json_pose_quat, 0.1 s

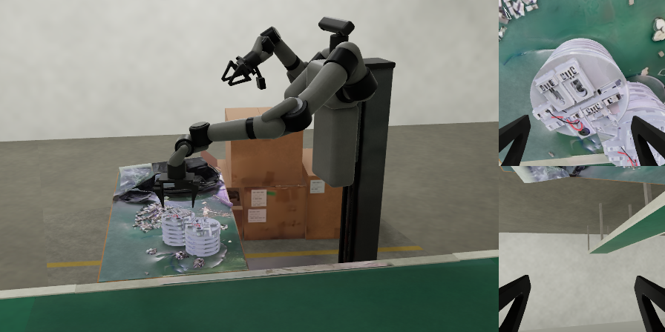R 280 -267 422, 80 -2 -60, 5 100 3, 89. L 559 77 125, 0 1 -100, -94 35 0, 88. Camera 920 1698 850, -32 -88 -34, -94 35 0
{"right": {"position": [0.280, -0.267, 0.422], "rotation": [0.450, 0.029, 0.893, 0.002], "gripper": 0.089}, "left": {"position": [0.559, 0.077, 0.125], "rotation": [0.004, -0.571, 0.821, 0.002], "gripper": 0.088}}

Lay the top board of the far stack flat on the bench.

{"left": {"position": [0.559, 0.076, 0.118], "rotation": [0.005, -0.572, 0.821, -0.002], "gripper": 0.090}}
